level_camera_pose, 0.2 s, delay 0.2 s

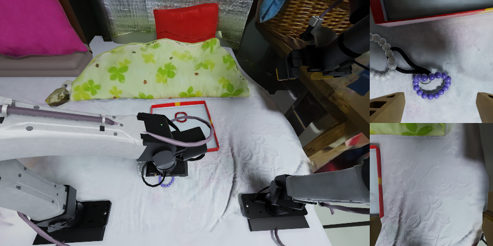R 333 247 371, -3 88 47, 100 -1 7, 94. L -39 483 183, 0 98 18, 100 -1 3, 65. Camera 556, 3 79 61, 100 -3 0
R583562343497588547600499507094 L490621296500598518600499503065

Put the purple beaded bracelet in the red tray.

L488623293496598519599502511066
